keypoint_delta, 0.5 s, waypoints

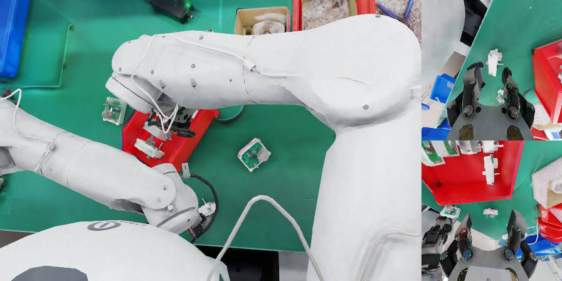R -189 691 221, 7 100 4, 59 -7 80, 84. L -221 763 9, -10 99 -7, -51 1 86, 39. Camera 850, -22 95 22, 97 23 0

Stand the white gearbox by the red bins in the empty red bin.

R563499459479498501502504494 L493533493532501475492502542
